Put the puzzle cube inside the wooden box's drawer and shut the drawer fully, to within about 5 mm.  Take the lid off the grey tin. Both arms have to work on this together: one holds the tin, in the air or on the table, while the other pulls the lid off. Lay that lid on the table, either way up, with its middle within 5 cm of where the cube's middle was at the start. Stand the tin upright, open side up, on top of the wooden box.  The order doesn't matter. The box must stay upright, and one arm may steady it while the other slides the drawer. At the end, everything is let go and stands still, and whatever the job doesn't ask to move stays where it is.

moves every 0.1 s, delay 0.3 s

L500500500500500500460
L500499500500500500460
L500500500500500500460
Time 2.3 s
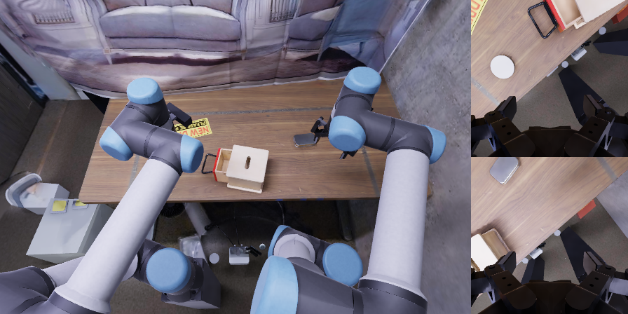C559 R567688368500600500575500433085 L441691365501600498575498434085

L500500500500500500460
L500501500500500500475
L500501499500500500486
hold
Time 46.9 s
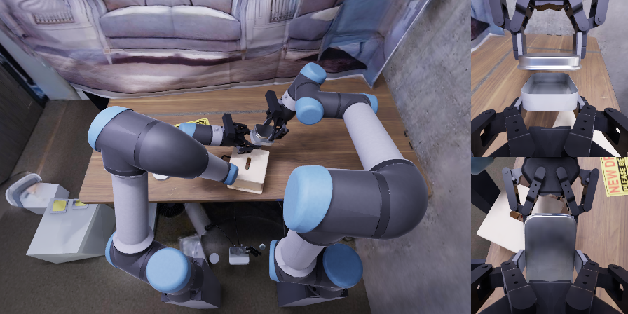C559 R522714405458590492481500598060 L514723404589542517518500402055

R565533541501508490490
R630564570502515481490
R605551553501512485490
R630562547500514482490
R654572537499516479490
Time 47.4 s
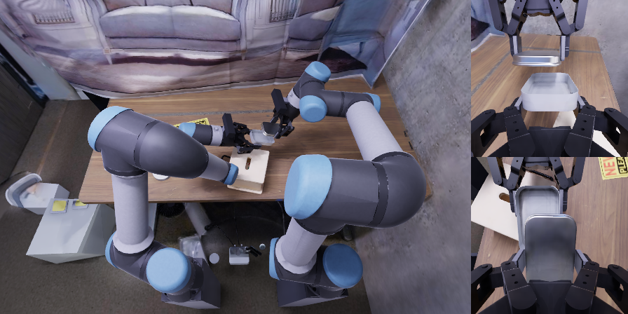C559 R536721414465593496487500599060 L514723404589542517519500402055

R634563529499514483490
R610551509498512486490
R576535501499509491490
R563529500499507492490
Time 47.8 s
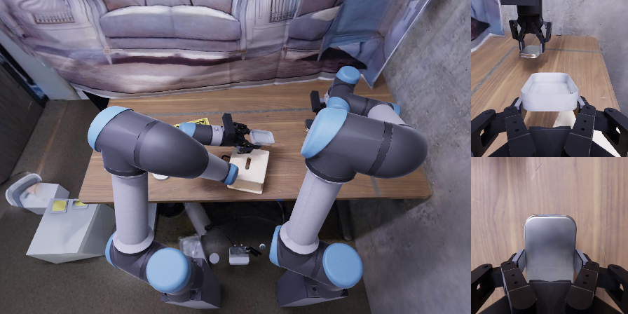C559 R587745433489599500506500600060 L514723404589542517519500402055

R516507500
hold
hold
hold
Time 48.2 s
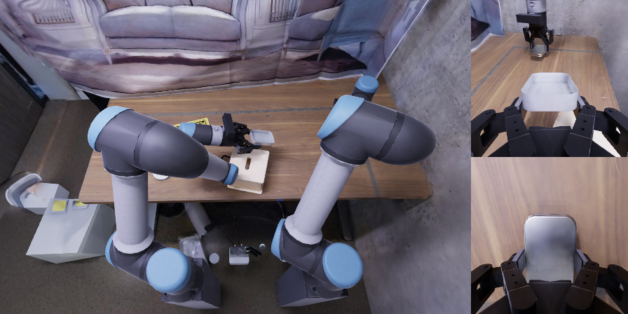C559 R613757434500600500516500599060 L514723404589542517519500402055

hold
R500509500
R500523500
R500529500
R499519499
R499507499
R499501499
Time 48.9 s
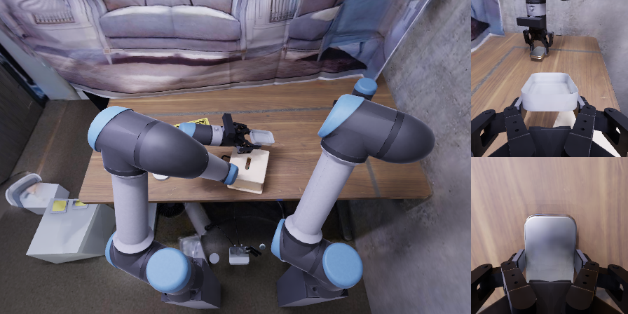C559 R613761435500600500516500599060 L514723404589542517519500402055

hold
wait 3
R499501499500500500520
R499500499500500500520
R499500499500500500520
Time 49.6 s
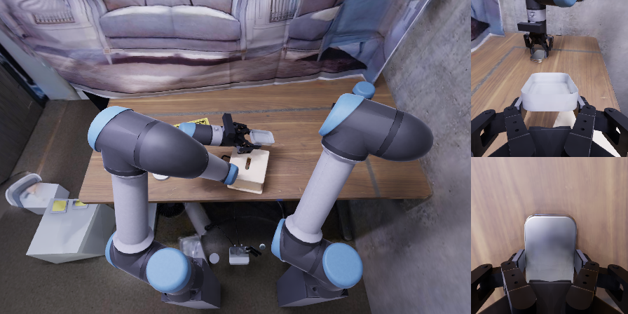C559 R613764435500600500516500599060 L514723404589542517519500402055

R500500500500500500514
hold
hold
hold
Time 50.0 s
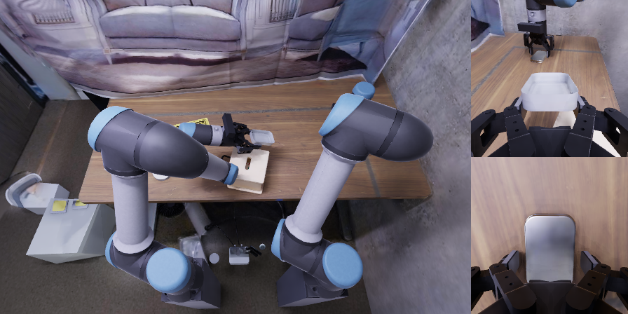C559 R613765434500600500516500599079 L514723404589542517519500402055

R500484501
R501450502
R501419501
R500424499
R499458499
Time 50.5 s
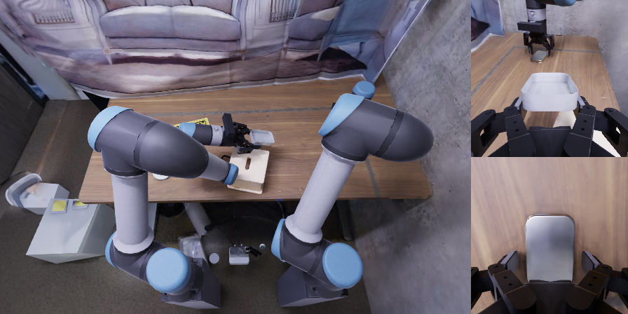C559 R613761434500600500516500599080 L514723404589542517519500402055

R500487500
R501498501
R501498501
hold
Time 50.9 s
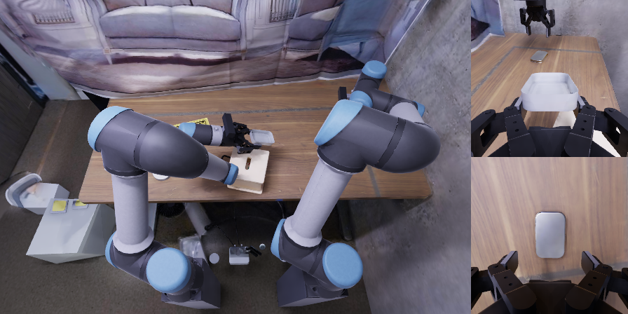C559 R613740434500600500516500599080 L514723404589542517519500402055

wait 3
L499501499
L497503496501499499490
L494506491501497498490
L490510486501495496490
L488511481501494496490
L486511477501494495490
L484509474501494494490
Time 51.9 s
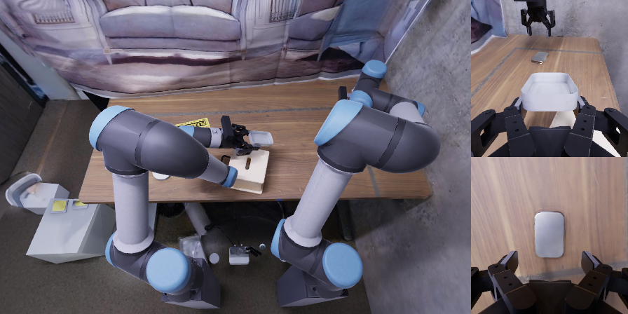C559 R613740434500600500516500599080 L512724402590540520521501402055

L483507473501494493490
L484504473501494494490
L485501476500495495490
L489501480500496496490
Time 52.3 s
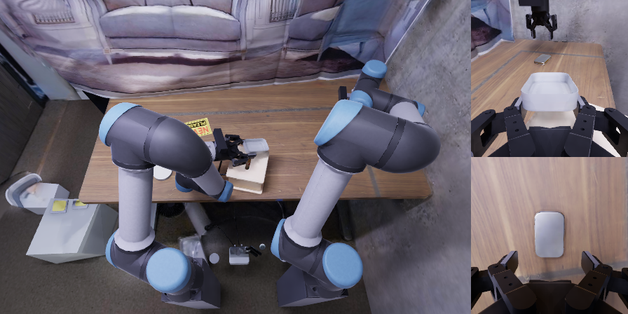C559 R613740434500600500516500599080 L507726394590533528529502404055

L493501487499498497490
L497503494
L500503497
L501503498
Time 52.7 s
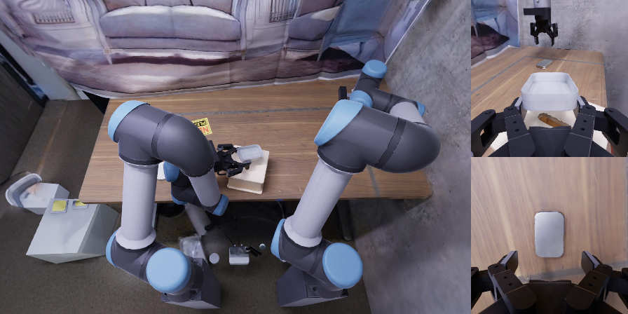C559 R613740434500600500516500599080 L502726386590526534535501406055

L501503499
L500503499
L500502499
L500502498
L501502499
L501502499
L501502499
L501502498
L501502498
L501502499
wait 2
L501510499
L501527499
L500534499
L500523499
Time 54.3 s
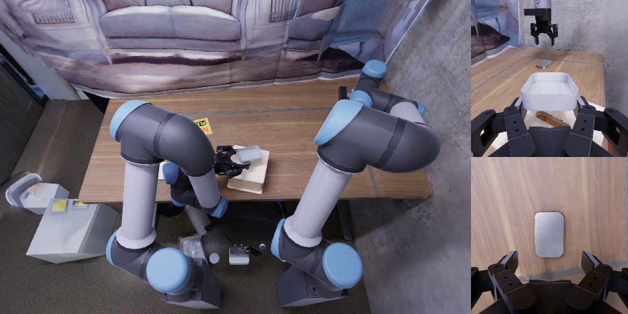C559 R613740434500600500516500599080 L501726385590526534535500406055

L500508500
hold
hold
hold
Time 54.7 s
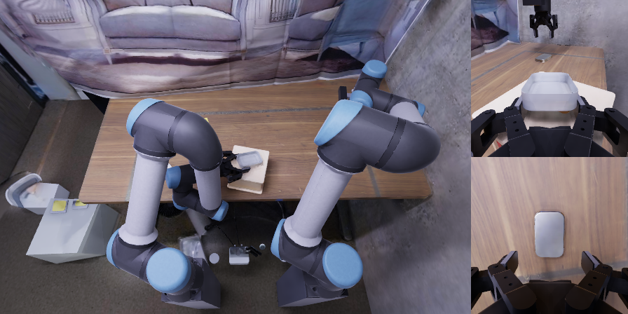C559 R613740434500600500516500599080 L501735385590526534535500406055

hold
L500500499500500500525
L500500500500500500525
L500500500500500500525
L500500500500500500520
L500500499500500500508
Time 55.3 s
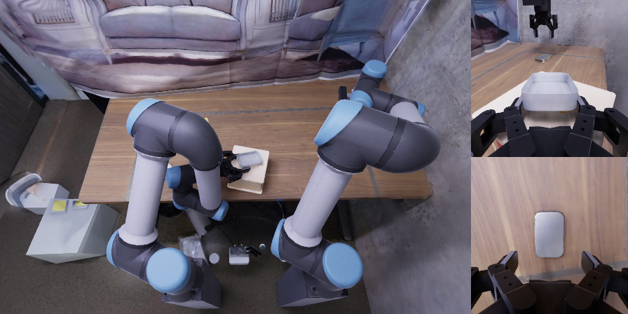C559 R613740434500600500516500599080 L501735385590526534535500406058

hold
hold
L493489499
L475464494
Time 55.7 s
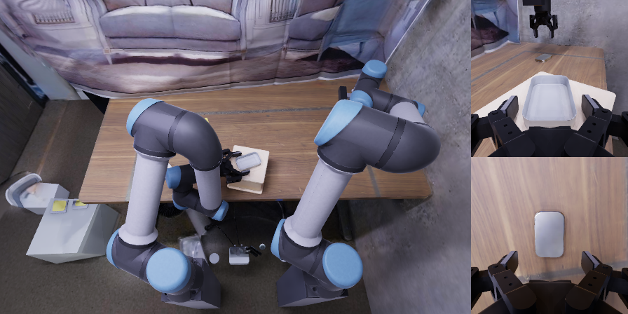C559 R613740434500600500516500599080 L501735385590526534535500406080

L460443487
L462447484
L479472490
L494492497
hold
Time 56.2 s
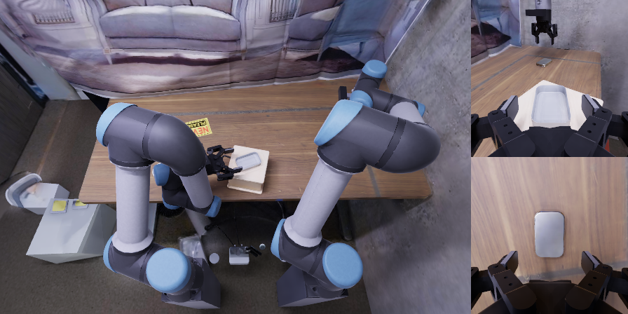C559 R613740434500600500516500599080 L492722382590526534535499406080

hold
hold
hold
hold
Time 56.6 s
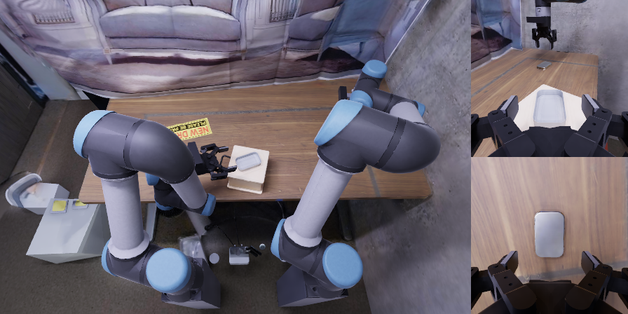C559 R613740434500600500516500599080 L489718380590526534535500406080

hold
hold
hold
hold
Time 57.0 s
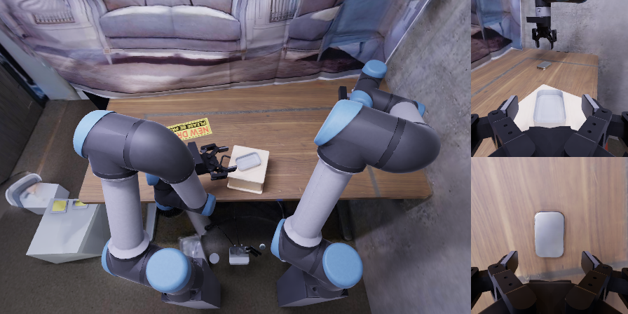C559 R613740434500600500516500599080 L489718380590526534535500406080

hold
hold
hold
hold
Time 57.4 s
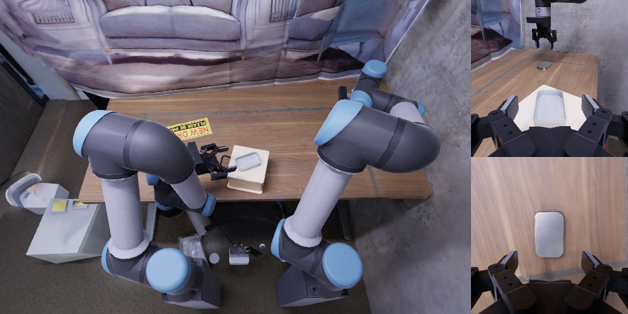C559 R613740434500600500516500599080 L489718380590526534535500406080

done
